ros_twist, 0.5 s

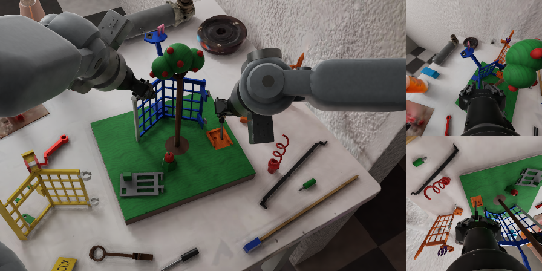R 580 -142 89, 50 -4 -87, 19 98 7, 13. L 640 15 159, 29 -49 -82, -85 -52 1, 24. Camera 66 184 845, 51 -28 -81, -38 -92 8

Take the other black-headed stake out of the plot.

right_twist: {linear: {x: 0.006, y: -0.003, z: 0.009}, angular: {x: 0.00, y: 0.00, z: 0.00}}
right_gripper: {position: 0.000}
left_twist: {linear: {x: 0.000, y: 0.000, z: 0.000}, angular: {x: 0.00, y: 0.00, z: 0.00}}
left_gripper: {position: 0.025}
